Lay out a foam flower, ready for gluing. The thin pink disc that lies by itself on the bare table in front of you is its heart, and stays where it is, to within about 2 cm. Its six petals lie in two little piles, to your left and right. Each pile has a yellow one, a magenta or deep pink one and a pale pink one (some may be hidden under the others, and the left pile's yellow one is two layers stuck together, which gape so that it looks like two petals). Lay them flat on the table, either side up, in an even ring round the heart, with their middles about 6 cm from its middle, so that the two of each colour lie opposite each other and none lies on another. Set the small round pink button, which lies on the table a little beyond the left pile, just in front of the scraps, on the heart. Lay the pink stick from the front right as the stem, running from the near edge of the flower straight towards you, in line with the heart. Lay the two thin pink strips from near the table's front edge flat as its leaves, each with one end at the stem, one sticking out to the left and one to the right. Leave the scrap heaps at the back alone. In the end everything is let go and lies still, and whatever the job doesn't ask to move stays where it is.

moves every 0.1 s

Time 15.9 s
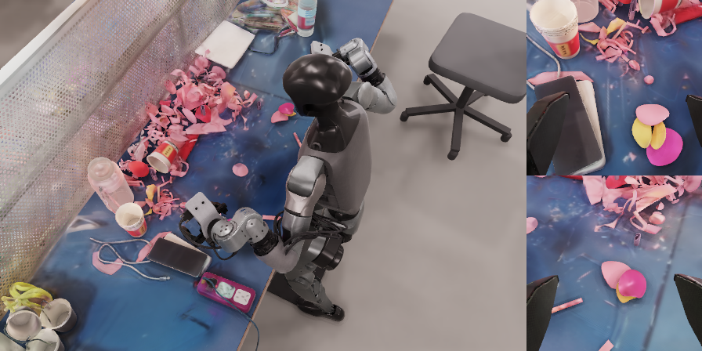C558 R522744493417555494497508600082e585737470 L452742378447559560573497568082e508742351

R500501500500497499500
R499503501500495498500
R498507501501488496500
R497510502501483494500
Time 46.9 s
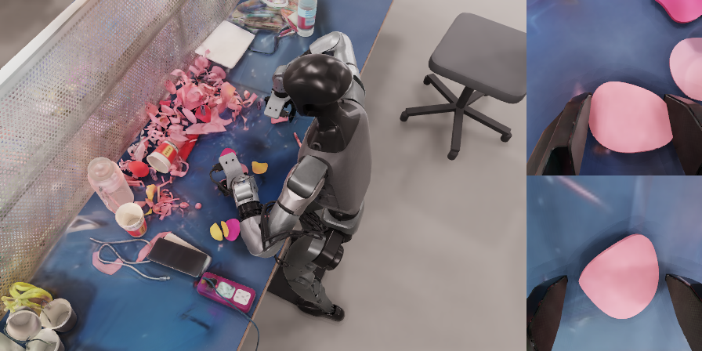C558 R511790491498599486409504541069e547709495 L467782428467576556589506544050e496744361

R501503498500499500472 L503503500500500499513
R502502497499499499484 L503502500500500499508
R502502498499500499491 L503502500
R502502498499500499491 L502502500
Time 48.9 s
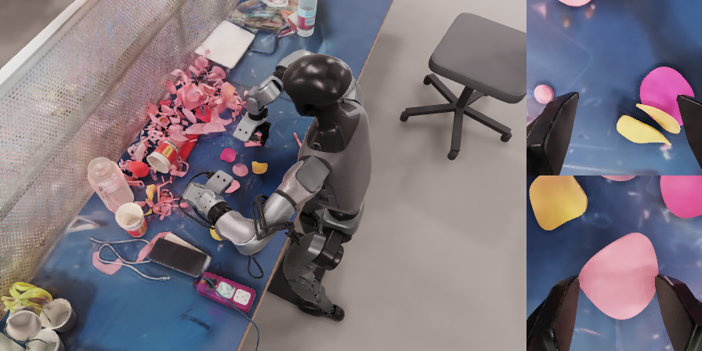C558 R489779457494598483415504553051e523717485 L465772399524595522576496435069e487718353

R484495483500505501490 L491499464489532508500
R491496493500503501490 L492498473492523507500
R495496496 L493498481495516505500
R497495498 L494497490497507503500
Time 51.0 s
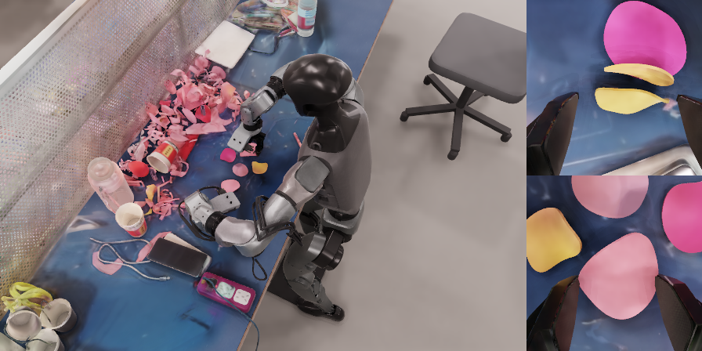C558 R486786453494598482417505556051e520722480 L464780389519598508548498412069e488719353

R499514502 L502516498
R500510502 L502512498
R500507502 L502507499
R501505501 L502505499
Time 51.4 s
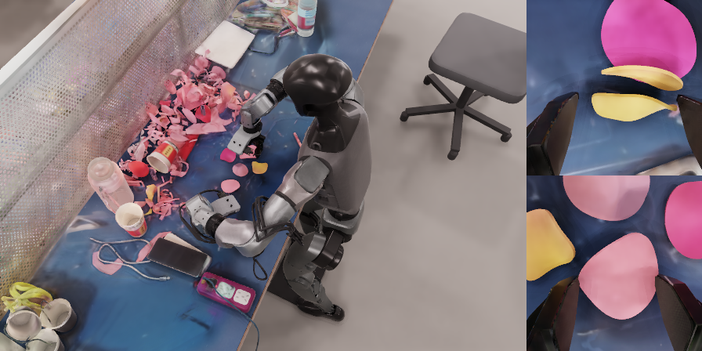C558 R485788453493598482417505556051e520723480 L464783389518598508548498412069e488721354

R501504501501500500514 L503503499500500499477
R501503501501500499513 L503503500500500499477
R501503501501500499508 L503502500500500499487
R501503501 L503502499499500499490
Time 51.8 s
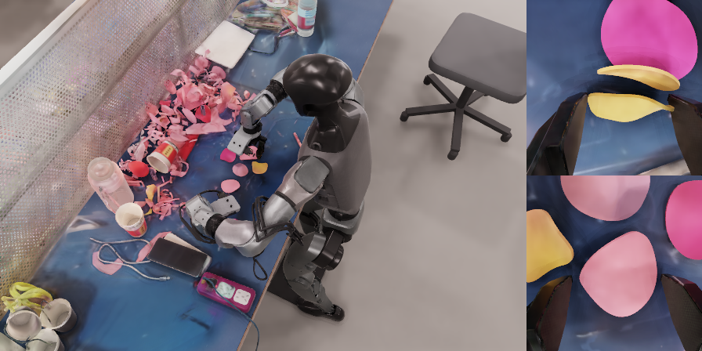C558 R485789453493598483418504556062e520724479 L464784389518598508548498412056e488721354

L503502499500500499491
L502502499500500499491
R501495501 L502495500
R501488500 L502488499
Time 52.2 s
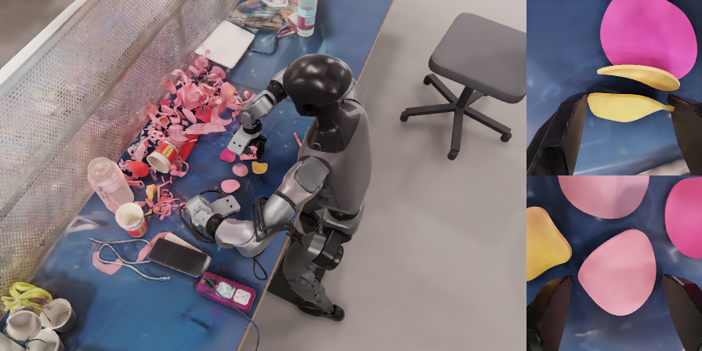C558 R485789454493598484417504556062e520723480 L465783388519598507548497412056e488721354

R502477500499499500500 L502476503
R502470499499498500500 L500468507500498500490
R516473501498490500495 L498472524501493501490
R528479501497483500495 L497480537500488502490
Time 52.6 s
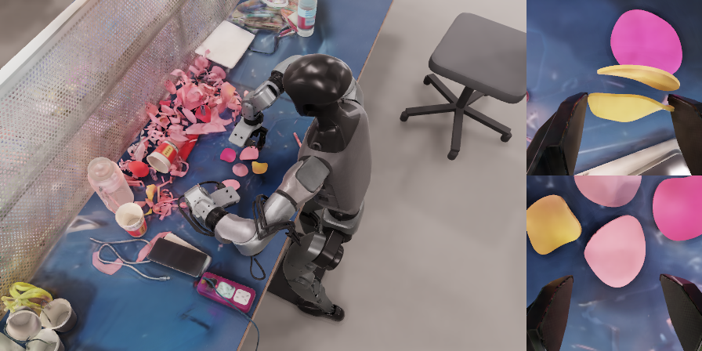C558 R486781455493598484415502553061e520718482 L465775391518598507550497414056e488717353

R545488504496472500483 L497489555500481502490
R554495502495464500486e542474527 L496495563498477502490
R561499504495459501479 L495498566496474502490
R565501502494456501485 L493499566495472502490e475510562
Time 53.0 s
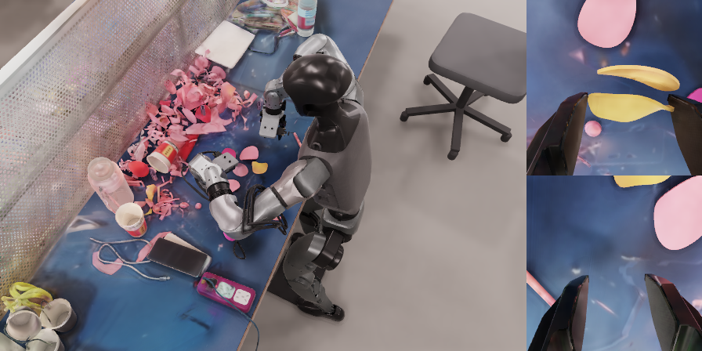C558 R503777460499598479402503522039e535709492 L464773414515598512568498427056e480725366

R562501501494457500486 L492500560495472502490e481501564
R559502501495459499493 L491502554494473502490
R546502499496468498500 L494503539495479501490
R535502499496476498500 L492500528497484502490
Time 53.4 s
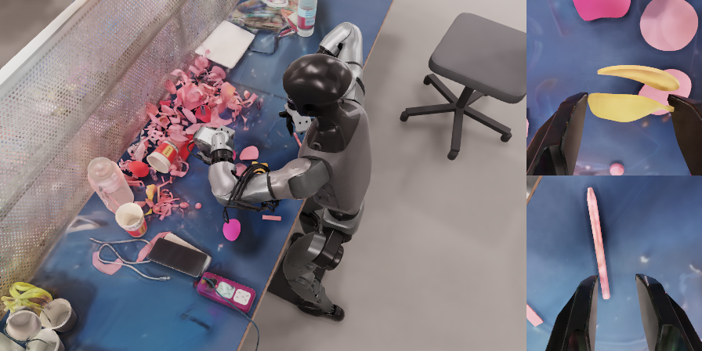C558 R524777463509597476404502474026e553701495 L462774437512599510587495451056e475726389

R520502497497487498500 L491498512499490502490
R512501498498495498500 L494496506500496502490
R506502498 L495495503
R506501499 L496494504
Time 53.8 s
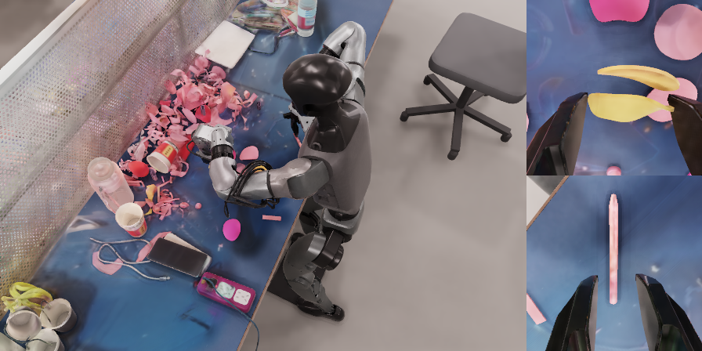C558 R527777463511596476406502466026e556700494 L461774438511599509590494457056e475726392

R505502499 L496494504
R505502499 L497494505
R504501499 L498496504
R502500499 L499497502
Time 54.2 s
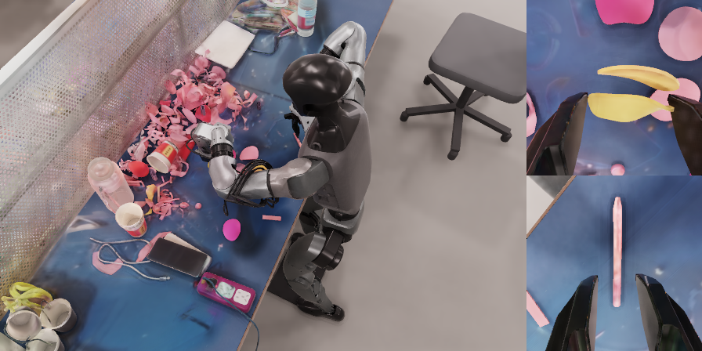C558 R528777462512596475406503466026e556700494 L461773439509599510590496456056e475726393

hold
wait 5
R501507498 L501506502
R501514495500499499500 L502511503
R500521496 L502519503
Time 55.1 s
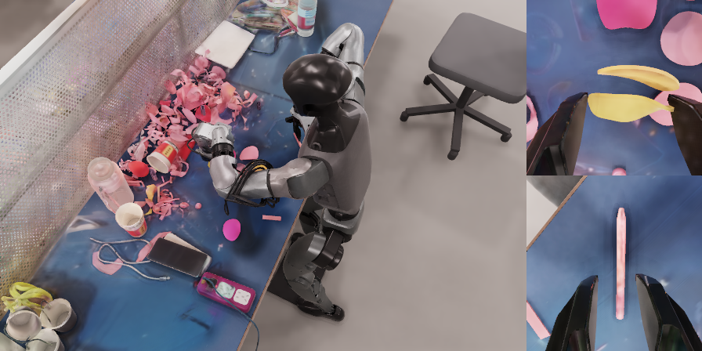C558 R529780460514595474406504465026e554703495 L461775440509599510590497456056e476727393

R497525501 L502524501
R497524504 L501523500
R497521504 L500519500
R497514504 L500513500
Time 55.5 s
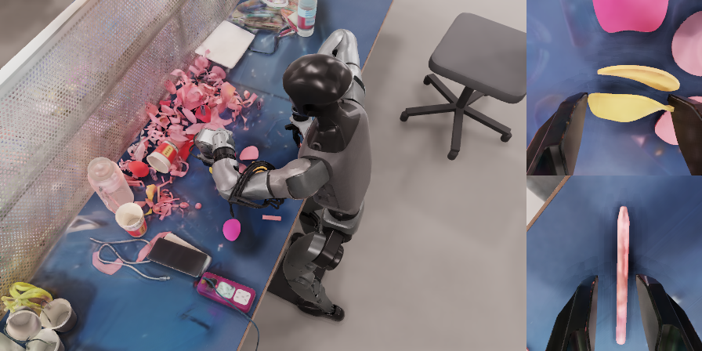C558 R529788460514596474406505465026e551708495 L461782440509599510590497456056e477730394

R497509503 L501510500
R498505502 L502507500
R498503501 L502505500
R498501501501499501475 L502503500500500500514
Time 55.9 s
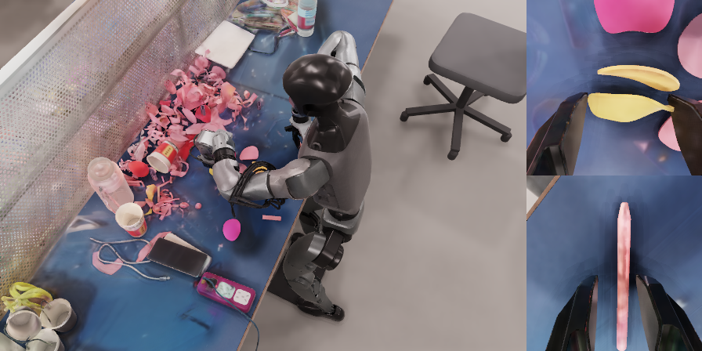C558 R529789460514596475406505466019e550709495 L461783440508599510590497457057e478731394

R498501501500499501475 L502503499500500500510
R499501501500499501489 L503503499500501500505
R498501501500499501494 L503503499
R498500501501499501494 L501502499
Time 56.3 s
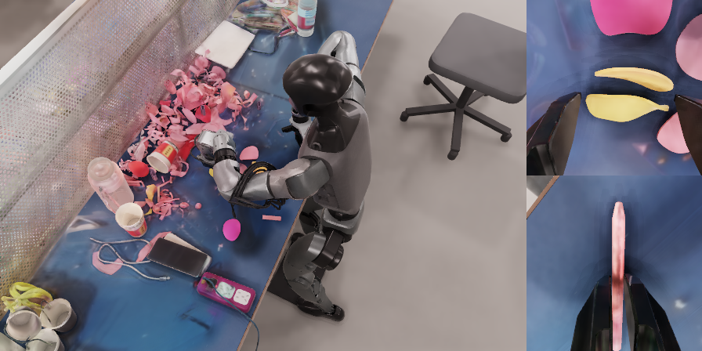C558 R529789460514596474406504465007e550709495 L461783440508599511590497456065e478731394

R499500501501499501494
R499494501 L501494499
R499488501 L500487499
R498477499 L501477497500499500500
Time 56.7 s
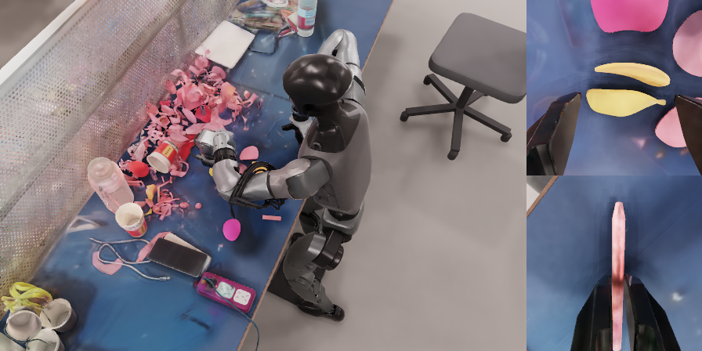C558 R529787461513596476406504465007e551707495 L461781440508599511590498456065e477730393

R498470497 L502471496
R494471485498492500494 L506476481501496499500
R490476475498486499494 L510483468502493498500e495489466
R482486462499478499494 L516491452503490498500e501495448
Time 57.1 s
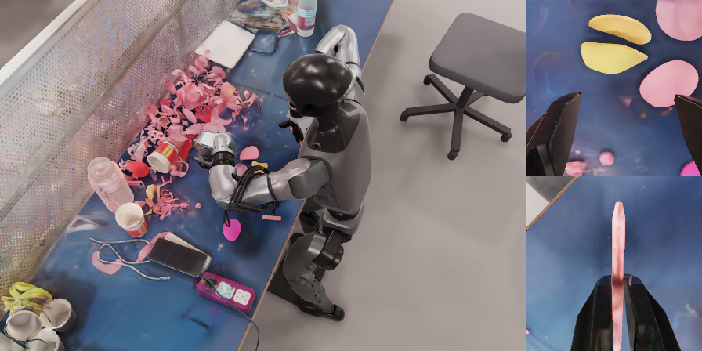C558 R526778456516596477411503454007e547705494 L461774430506599511593499462065e476727383

R478493457500474499494e447528492 L521495444504489497500
R474497452500470500494e438532482 L523497438504488498500
R468498454501470502494 L520494438506487500500
R466498458502471503494 L517493444506488501500
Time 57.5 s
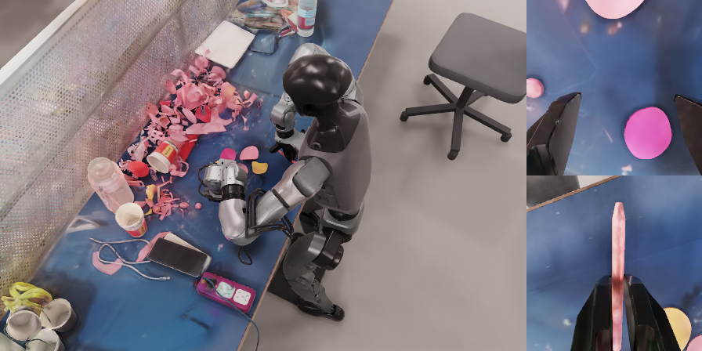C558 R519778438526595483436503423007e526715487 L469775404508599513598495480065e484726361

R470498460501473502494 L512490450507490502500
R476498471501480502494 L505489468507494504500
R482498479500485501494 L499488480506496504500
R489497490500493501494 L495489496506498505500
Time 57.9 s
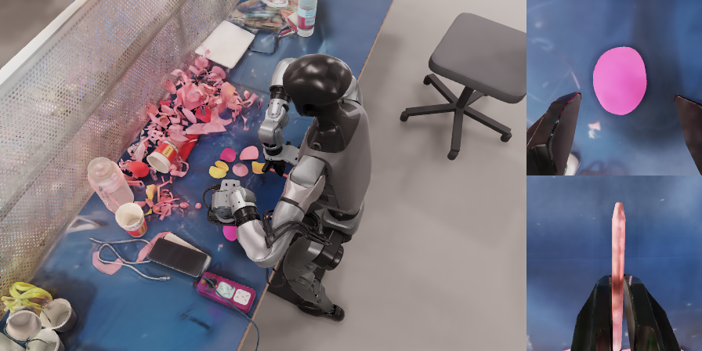C558 R512778428528596491457503410007e515717476 L473774390505598518599497489065e496722347

R493496495e493492494 L496493499503499503500
R496496498e496492498 L497496502
R498497498
R499498498 L502501499
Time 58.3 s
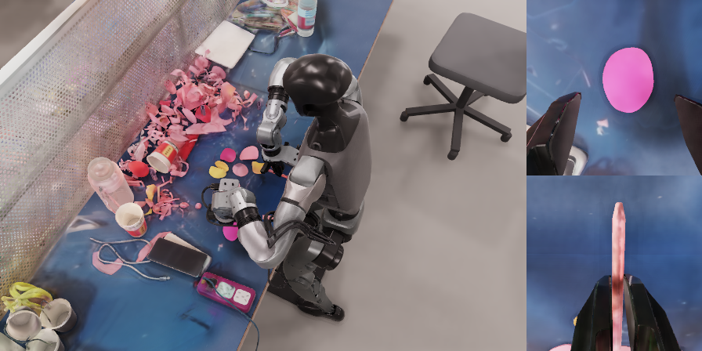C558 R511778428528596492459504409007e513715475 L472772391502598521599500489065e497721346

R498497498 L503501499
R498497498 L502501499
R498498498
hold
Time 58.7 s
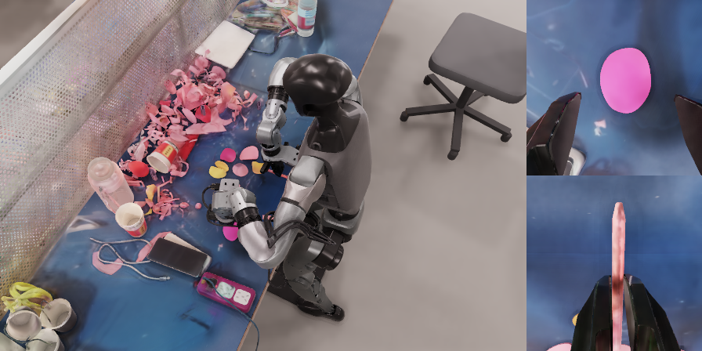C558 R511777427527596491459503409007e513715475 L472772391503598521599499489065e498721346

hold
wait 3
R500505497 L499507500
R499510495 L499514500499500499500
R499519496 L499523500
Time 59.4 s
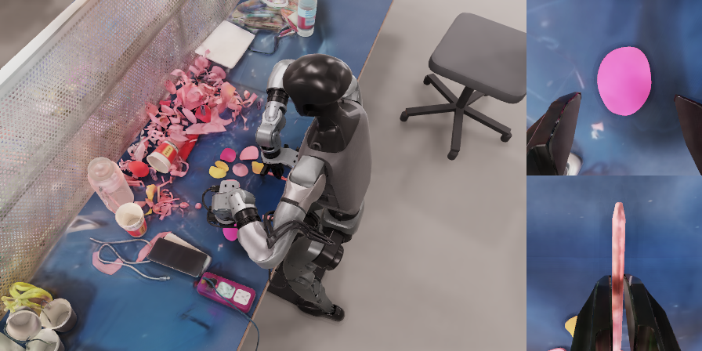C558 R511778426528596490459503409007e513716474 L472774390504598520599498490065e497722346

R498525499501502501494 L499528500
R499525501 L500527500
R499522502 L500523500
R499516503 L500515500
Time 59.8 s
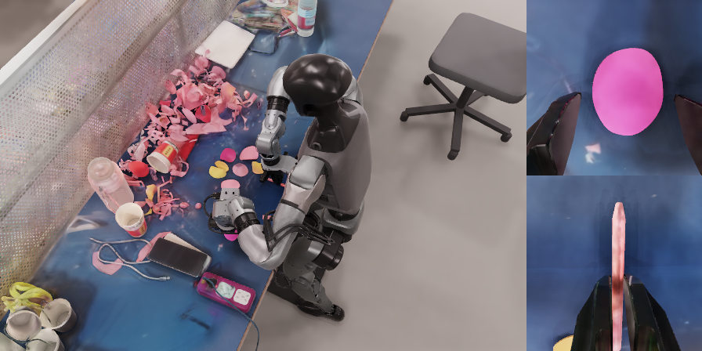C558 R511786425527596490457502410007e513720472 L472784390505598519599497490065e498726347

R500512502 L499510501
R500507502 L500505501
R501505502 L501505501
R501503502501499500514 L503504500500500500475
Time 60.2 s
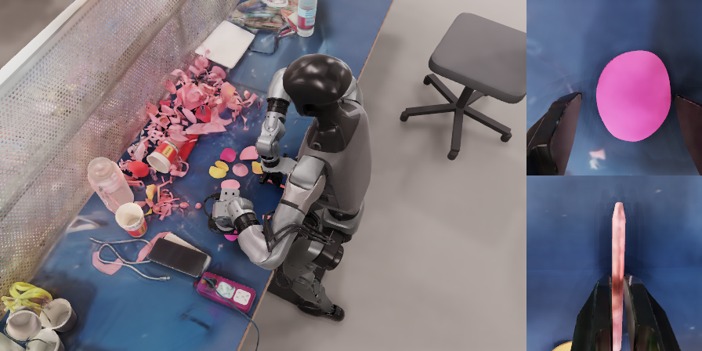C558 R511788425527596490457503410008e513721471 L471785390503598519599500489059e498727348

R501503502501499500510 L503504500500500499475
R501502502501499500506 L505504500500500498486
R501502502 L505504499500500498491
R501502501 L505504499500500498491
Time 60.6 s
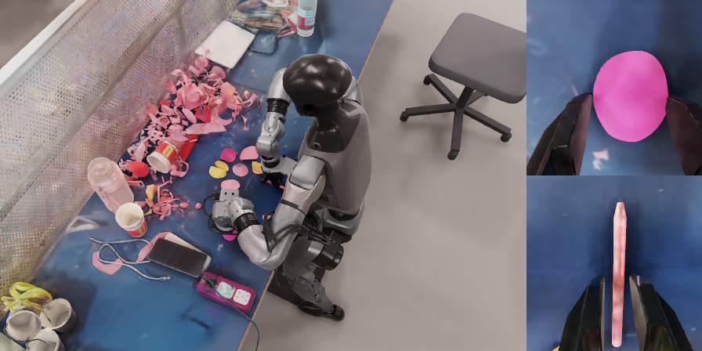C558 R511789425527596490458503409016e513721471 L471785391502598519599500489049e498727348

L505504500500500498491
R500493500 L505498500
R500486500 L505494500
R501474501 L505484500
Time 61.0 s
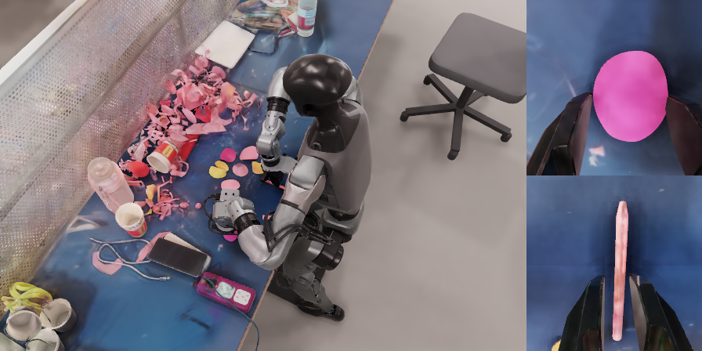C558 R510786426526596491459503409016e513720472 L471784390503598519599499490049e498726347

R503468502 L502475502
R509472512499503499500 L504472507501503500490
R516480520498505498500 L506473514501505500490
R525489534498507497506 L510481526501510500490
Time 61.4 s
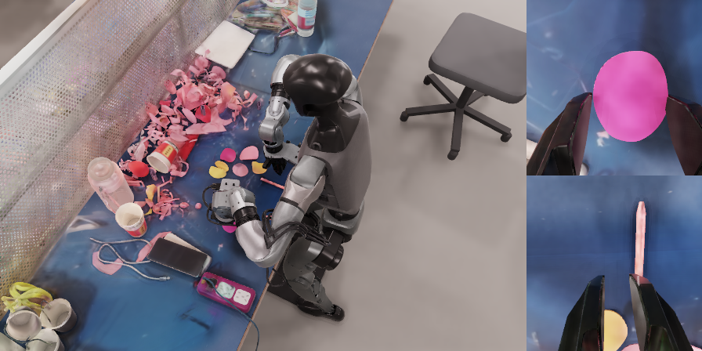C558 R513778432526596490454503412017e518714480 L471774394502598520599501485049e495723349

R531495541497507496506e540485538 L515491532500513498490
R537498549497507496508 L522501537499516497490
R541499554496507495505 L524506539497518497490
R544500557496507495505 L524506541496520498490
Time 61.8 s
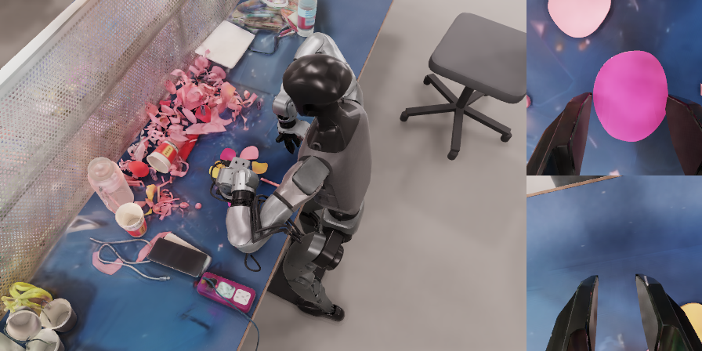C558 R525777452528595484442504419026e537707492 L477771410507597521594501465049e485727360

R545500558495507495500 L523506541496520499490
R543500556495506496500 L521507536496518499490
R541500555496506496500 L517506533497515499490
R536501549496506496500 L511504524498511500490
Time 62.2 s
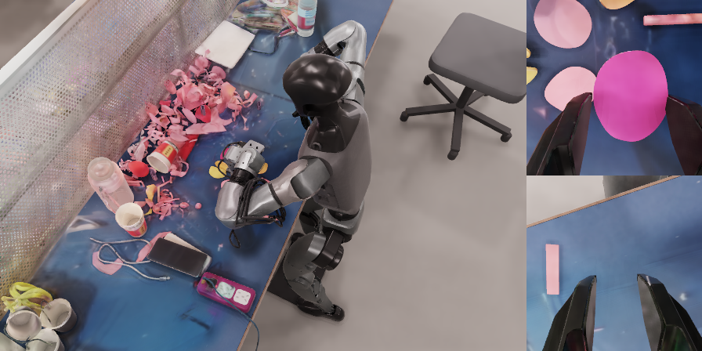C558 R538776472529593477434502425028e556699494 L484773424512598517584499446049e478729375

R533501545496507496500 L506502518499508501490
R525501533497506496500 L502501510500504501490
R520500525499505497500 L501499507
R512500513500503498500 L500498504
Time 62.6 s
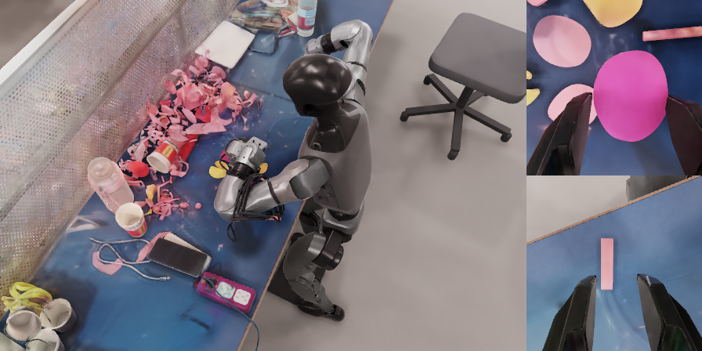C558 R545777483530591473430502428028e560698493 L485774427513598515582498443049e477729379

R508500507 L501498504
R504500502 L500498504
R504500501 L500498505
R504500501 L500498504
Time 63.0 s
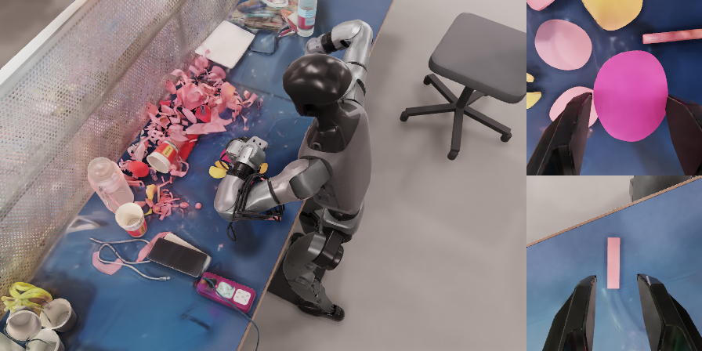C558 R546776484530591473430502428028e560698493 L485774428513598515582499442049e477729380

R504500501 L500499502
R503501501
R502501501
hold
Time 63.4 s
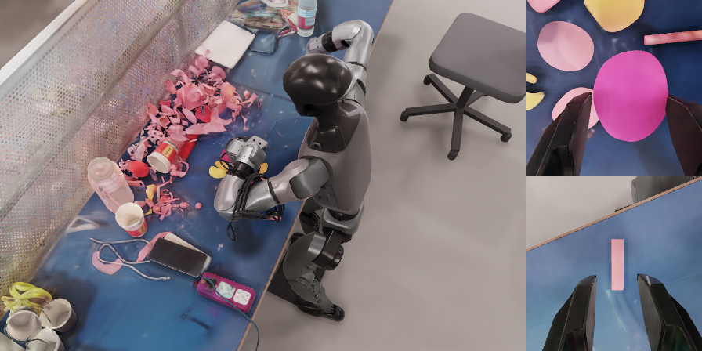C558 R547777484531591473430503429028e560698493 L485773428512598516581499442049e477729380

hold
hold
R500507499499499500500 L503504502500504501490
R500514498 L505508504500507503490
R500522499 L505516504500507503490
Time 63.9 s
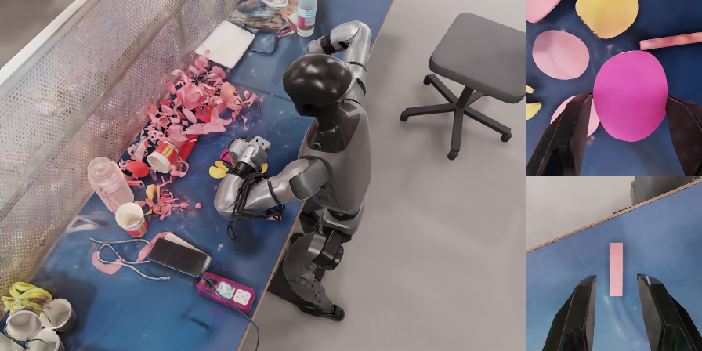C558 R547780483531591472430502429028e559700494 L487775429512598515578500438049e477730381

R499526501 L503522503501505503490
R499525502 L501524501
R499522503 L500521500
R500515502 L499515500
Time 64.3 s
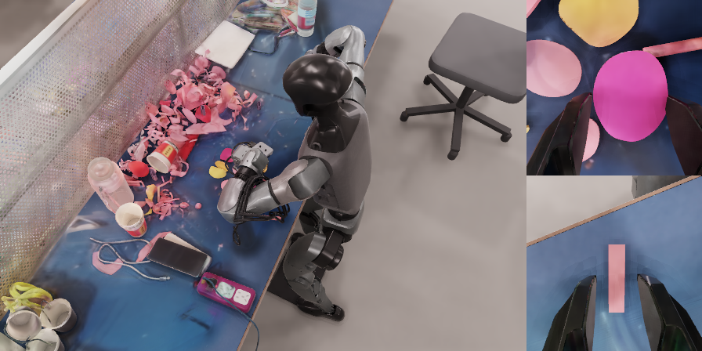C558 R547788483531591472430502429028e556704495 L487782429511598515576502435049e478733380

R500510502 L499510500
R500504501 L499506500
R500502501 L500504499
R500502500501499500480 L500503498499499500514
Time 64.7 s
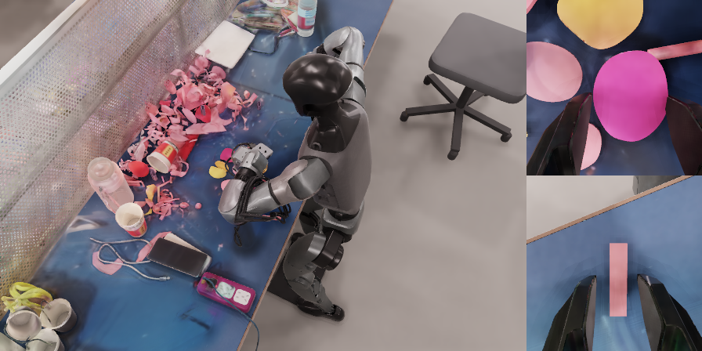C558 R547789483531591472430502429023e555705495 L487784430510598516575503434051e479734380

R500502500501499500480 L501503498499499500510
R499502499500499500489 L501502498499499499505
R499501499 L500502498
hold
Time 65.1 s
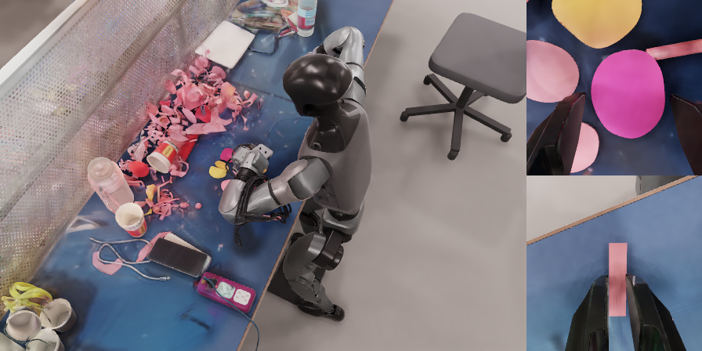C558 R547789483532591473430503429011e555705495 L487784430510598515576502435059e479734380

R498502499
R498494499500499500504 L500495500
R498487499 L500490500
R498475497499500500500 L500480499
